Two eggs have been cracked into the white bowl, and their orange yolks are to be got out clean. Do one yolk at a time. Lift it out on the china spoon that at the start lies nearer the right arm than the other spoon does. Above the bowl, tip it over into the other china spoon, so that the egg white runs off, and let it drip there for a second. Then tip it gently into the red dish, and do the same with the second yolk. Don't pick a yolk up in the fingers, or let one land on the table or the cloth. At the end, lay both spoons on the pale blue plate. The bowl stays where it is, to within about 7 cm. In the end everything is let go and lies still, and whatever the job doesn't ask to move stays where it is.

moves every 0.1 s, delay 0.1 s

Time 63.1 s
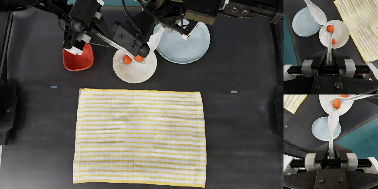C573 R518625336515595528424493565010 L480650334566574485463515408011

R510496498499507504491
R508496495499510504491
R509497493500512504491
R508498490500515504491
R507498488500516504491
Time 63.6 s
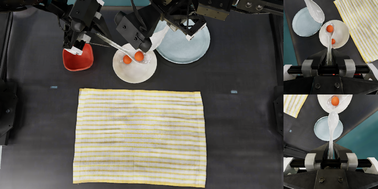C573 R521624335513596526435489575010 L480650334566574485463515408011

R505499484500518504491
R504500482500519504491
R501500480499520504491 L487496500501500501491
R500500480499521504491 L474489502502500502491
R498500480499521504491 L462486502502500504491
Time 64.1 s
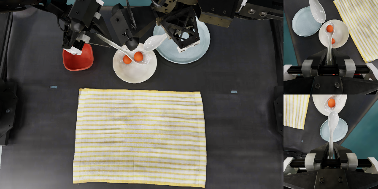C573 R521624329515596523462484591010 L479650334566574485462515409011

R495500480500521504491 L456488504501499505491
R495500486500513502491 L469493502501499503491
R494502487499512502491 L467497502501499504491
R491503486499515503491 L463498500501500504491
R493503489499513502491 L468498501501499504491
